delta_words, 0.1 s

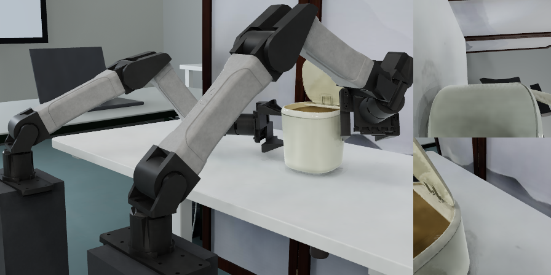R 344 251 1193, -2 35 93, 100 1 2, 71. L 196 254 1301, 91 -5 -42, -6 -100 -1, 68. Camera 336, 0 21 98, 100 0 0

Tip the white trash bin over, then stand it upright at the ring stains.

R left 26 down 4 away 17 tipaway 2 ccw 6 tipleft 2 open 3 L right 9 down 2 near 21 tipnear 2 cw 1 tipleft 2 close 1
